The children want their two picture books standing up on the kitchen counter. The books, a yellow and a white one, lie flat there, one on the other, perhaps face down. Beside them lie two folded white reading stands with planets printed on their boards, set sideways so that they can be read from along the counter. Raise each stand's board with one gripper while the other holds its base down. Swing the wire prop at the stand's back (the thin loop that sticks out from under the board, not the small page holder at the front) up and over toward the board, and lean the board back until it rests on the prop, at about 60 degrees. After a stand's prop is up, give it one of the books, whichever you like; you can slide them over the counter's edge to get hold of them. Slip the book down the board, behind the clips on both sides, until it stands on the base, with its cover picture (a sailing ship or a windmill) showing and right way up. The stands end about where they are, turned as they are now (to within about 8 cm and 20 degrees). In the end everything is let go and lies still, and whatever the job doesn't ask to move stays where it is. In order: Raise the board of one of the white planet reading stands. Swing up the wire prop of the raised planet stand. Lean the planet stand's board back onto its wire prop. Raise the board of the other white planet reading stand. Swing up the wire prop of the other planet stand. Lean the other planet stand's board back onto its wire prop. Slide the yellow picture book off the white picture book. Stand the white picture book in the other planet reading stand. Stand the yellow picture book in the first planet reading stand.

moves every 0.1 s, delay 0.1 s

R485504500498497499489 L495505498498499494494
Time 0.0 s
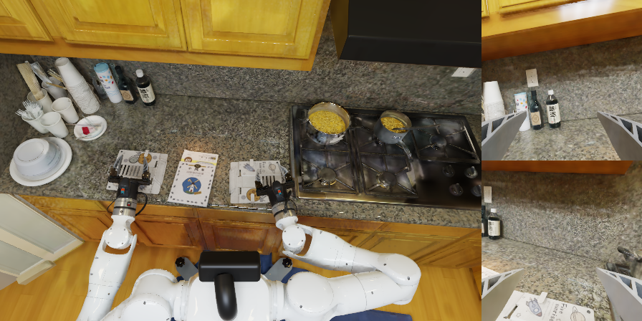C558 R530743396477504597596488524078e615719289 L401735400505480598599515498079e394750247

R470508499495495498490 L490510496496499487494
R472506499496495499494 L492509496496499489500
R473505500496494499485 L493507496497499491493
R468508500494493498486 L492508496497499490493
R463507500495493498493 L491510496496498489500
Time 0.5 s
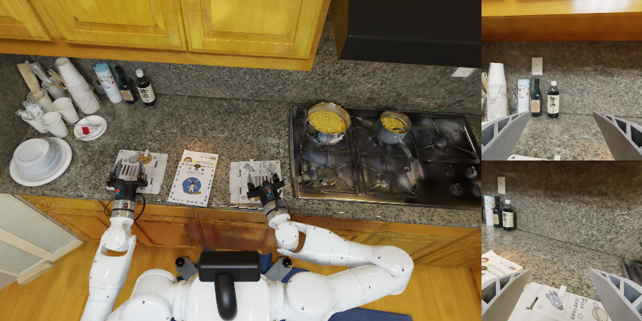C558 R518748396469513594594487533058e613721296 L397739399500486599600497500069e396751245

R477504500497496498500 L495505497498499493500
R478505500496496498485 L495504497498499493493
R471507500495494498485 L492508496497499490493
R463507499494492498492 L491509496497499489500
R478504501496495498500 L494506497498499493500
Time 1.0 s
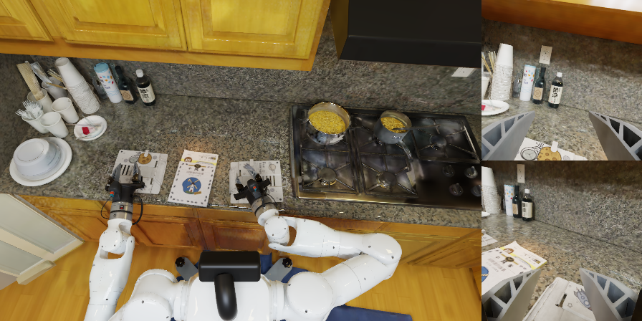C558 R503752395460523589589487544041e608723306 L394743397496491600598480502060e399752243

R477503501497495498485 L494506497497499493493
R470508500495494498485 L492509496496499490493
R463508499494493498492 L490509496497498489500
R478504501496496498500 L493505497498499494500
R477504501496495498485 L494505497498499493494
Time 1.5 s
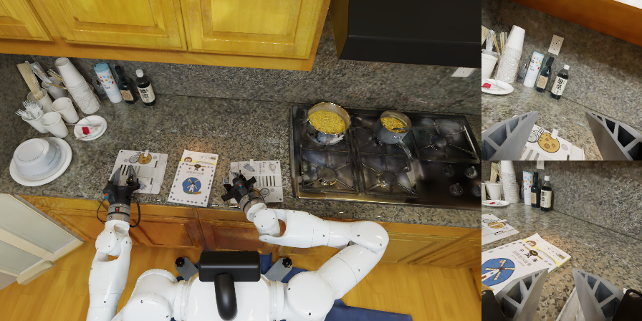C558 R489756395453533582584488553027e601723316 L390747395493498600593465505053e401754242

R470508500494494498485 L492508496497499490494
R463508499494493498492 L490510496496498489500
R477504500497496498500 L492505498498498494500
R478504501497496498493 L493505497498499493493
R471508501495494497493 L491508496497499490493
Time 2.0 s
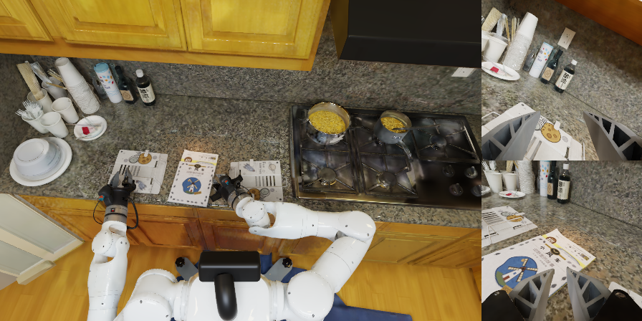C558 R476760394447542574578489562010e593723324 L387751394492504600587451509046e402755241

R464507500494493498500 L488509496496498489500
R478504501496496499500 L492505498498499493500
R478504501497496498496 L492504498498499494493
R470508500495495497500 L491509496497499490493
R463508498494494498500 L489509496497498489500
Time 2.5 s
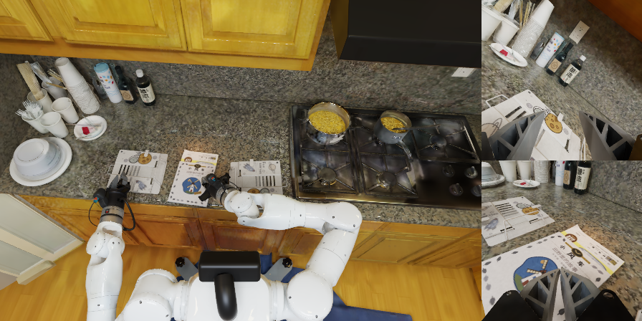C558 R462764393442550564571492570000e583722332 L384755392492511599577438513037e403755241

R478504501497497499500 L491506497498498493500
R478504501498497498500 L492505498498499493500
R470507500496496498500 L491508497497499490500
R463508498495495498500 L488509496496498489500
R478505501497497498500 L492505497498498493500
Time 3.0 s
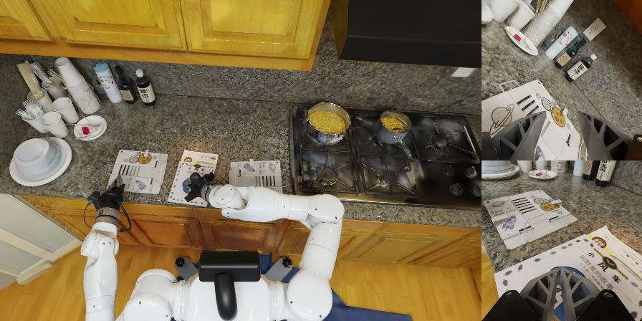C558 R447768392439557555565495576000e571722338 L380760391493518598565426518035e404756241

R478504501498497499500 L492505497498498494500
R471507500497497498500 L491509496497499490500
R464508498496496498500 L488509496497499489500
R477505499497497499500 L491505497498498493500
R479506501498499499500 L492505498498498493500
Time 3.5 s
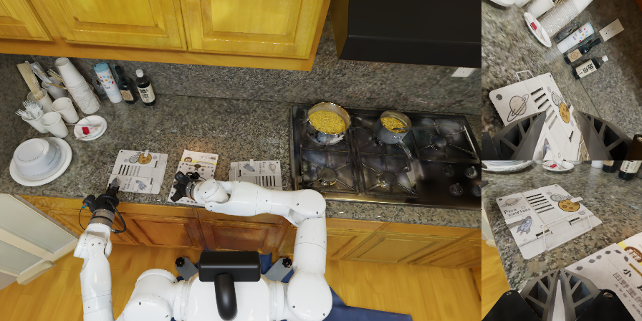C558 R433771391438562548560498580000e557722342 L376764389494524597552418523035e404757242

R471508500498498498500 L492508497497499490500
R463509496497496498500 L488510496496499489500
R478506499498498498500 L491505498498499494500
R479506501 L490506497498498493500
R475507500499499499500 L490509496496499489500
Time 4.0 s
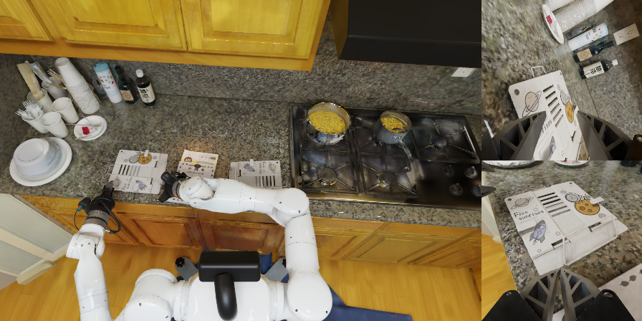C558 R420774391438565543557499582000e544721343 L372768387496529596538412528035e403757243

R473508497498498499500 L489509496496499489500
R487505500 L487509496497498489500
R497502501 L488511495496498488500
L488510495496498490500
L493504498498499495500
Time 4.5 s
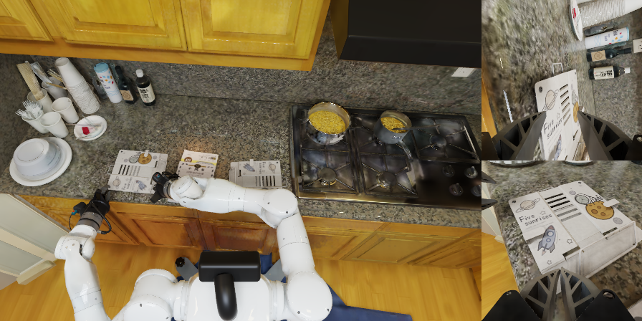C558 R412776390438567541556500583000e536721342 L367774385501536593518408535035e401756245

L494504499499499495500
L495504498499499494500
L493505497498499494500
L494504498498500495500
L494504499498499495500
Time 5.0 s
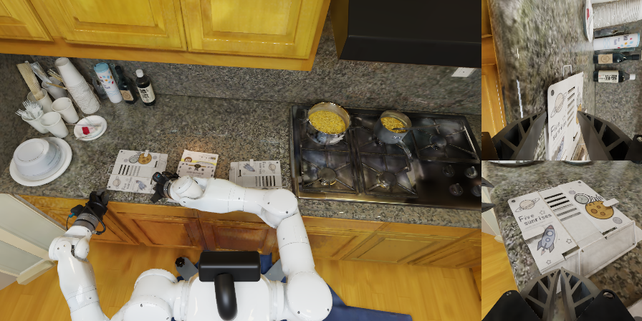C558 R412776391438567541556500583000e536721342 L365776384504539592508408538035e399755247

L494505498498499494500
L496502499499500497500
L497500500
hold
hold
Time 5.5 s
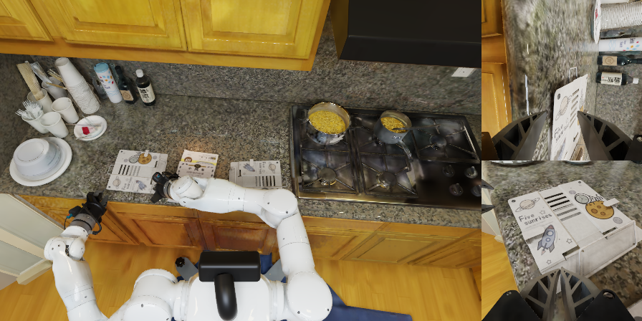C558 R412776391438567541556500583000e536722342 L363778383506541591503409540035e398754248

hold
R499512500
R498525499
R500524499 L501508507
R500514500 L502516514
R500508501 L503515516
R500509500 L502509516
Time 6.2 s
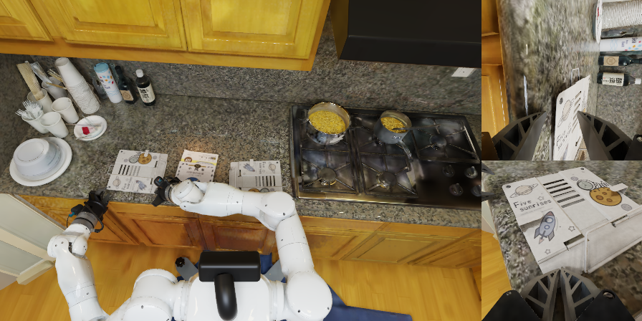C558 R412785390438567541556500583000e535725341 L363781387506540591503409540035e397755250

R500508500 L502503515
R501511499 L502502514
R502511499 L503496507502500507490
R503511498 L503489501505500514490
R504510498 L507485497507501515483
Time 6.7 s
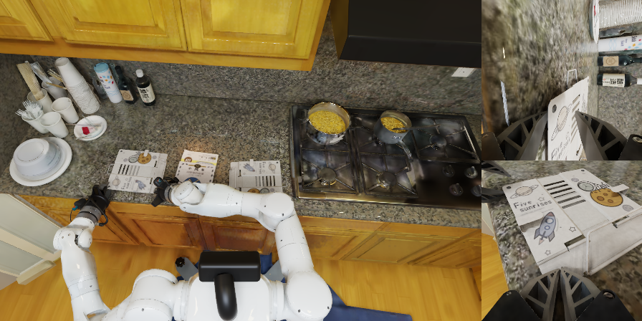C558 R411785391437565542556500583000e534726341 L363781392503539592510408539028e397756254

R504510498 L507480497509502515487
R504510498 L509476499510502515490
R505510498 L510475499510503515495
R505510497 L513474500510504515500
R504510497 L514474500509504515500
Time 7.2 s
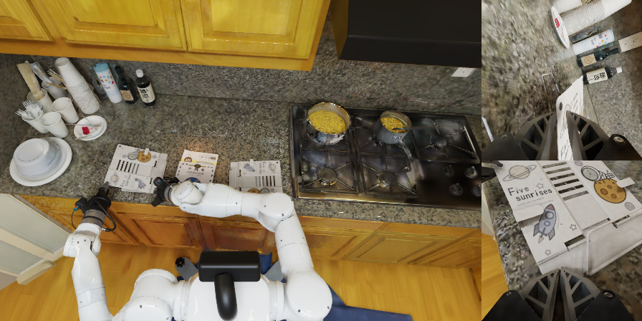C558 R410785391437565542556500583000e534726341 L366772391496525597537411525010e401757247

R504510497 L516474500507504516500
R504510497 L518474500506503517500
R505510498 L521475499506503517500
R505510498 L522476499506504516500
R504510497 L523478499505504516500
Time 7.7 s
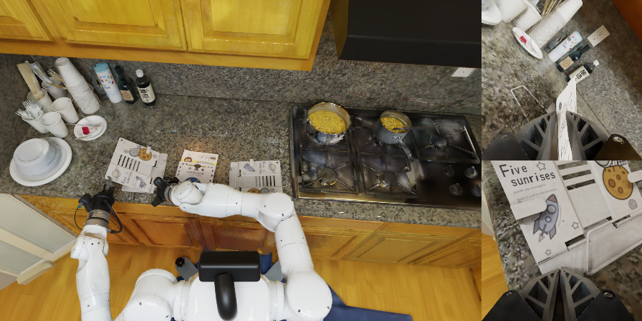C558 R410785391437565542556500583000e534726341 L372761390495513599564424514010e403756242

R504510497 L525479499504504517500
R504510497 L527480499504504517500
R505510497 L527482499504505517500
R505510498 L529484499504505517500
R504510497 L530485499504504517500
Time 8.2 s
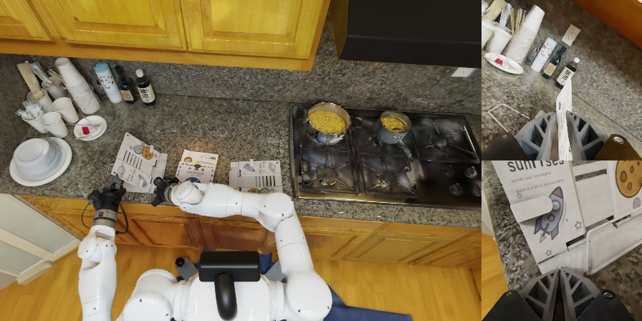C558 R410785391437565542556500583000e534726341 L382751390497506600585448506010e403753238

R504510497 L532487499503504517500
R504510497 L532489499502503517500
R505510497 L533491498501502517500
R505510497 L534493498501502517500
R504510497 L534495498501502517500
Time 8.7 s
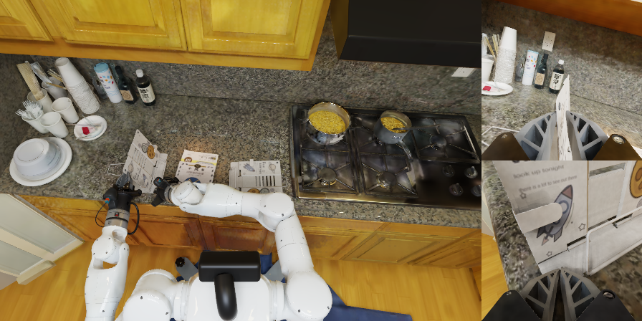C558 R410785391437565542556500583000e534726341 L395746389498502600598479502010e402750235

R504510498 L533497498501502517500
R504510497 L521499487501502509513
R505510497 L509501476500502501513
R505510497 L486507484498500500509
R504510497 L472511497498500500500
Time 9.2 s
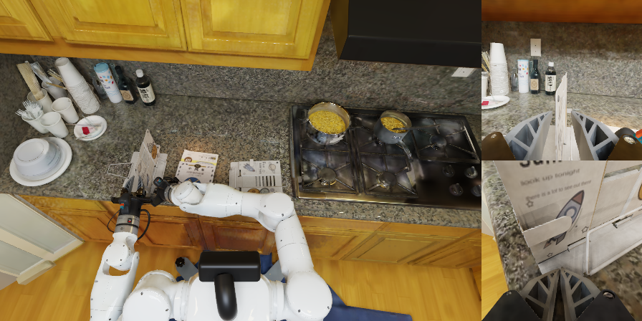C558 R410785391437565542556500583000e534726341 L404746384500501600600496500022e403746230

R504510497 L468513501498500500500
R504510497 L471517508493501499500
R505510497 L474519514489501499500
R505510497 L474518517489501499500
R504510497 L484511510494501499500
